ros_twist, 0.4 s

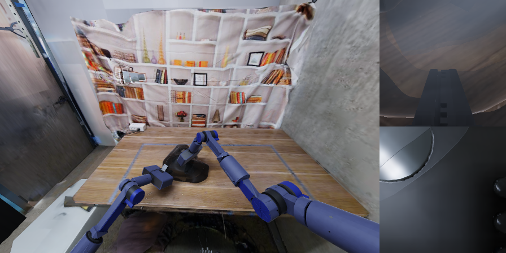R 690 36 36, 28 29 -91, 71 -71 0, 82. L 611 125 30, 66 -50 -56, -60 -80 1, 0. Base. Camera 128 -1 661, 85 1 -53, 1 -100 -1

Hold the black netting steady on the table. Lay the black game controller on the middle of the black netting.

right_twist: {linear: {x: -0.010, y: -0.001, z: 0.006}, angular: {x: -0.02, y: 0.03, z: 0.01}}
right_gripper: {position: 0.082}
left_twist: {linear: {x: 0.002, y: 0.000, z: 0.007}, angular: {x: -0.04, y: -0.04, z: -0.01}}
left_gripper: {position: 0.000}
cmd_vel: {linear: {x: 0.000, y: 0.000}, angular: {z: 0.000}}
